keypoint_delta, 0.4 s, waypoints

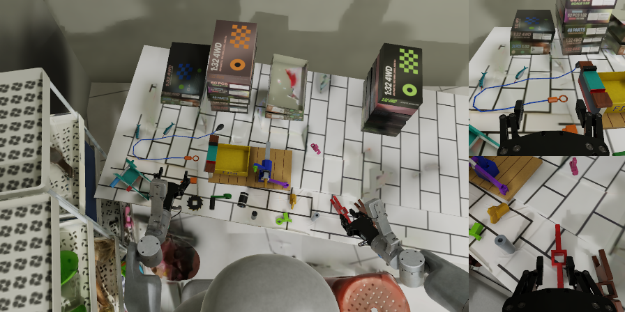R 368 1161 278, -37 62 69, 90 5 43, 29. L -168 1111 394, 14 27 95, 99 0 -15, 69. Camera 1236, 1 93 38, 100 -2 0

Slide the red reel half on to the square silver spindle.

R508502497502508496510503501
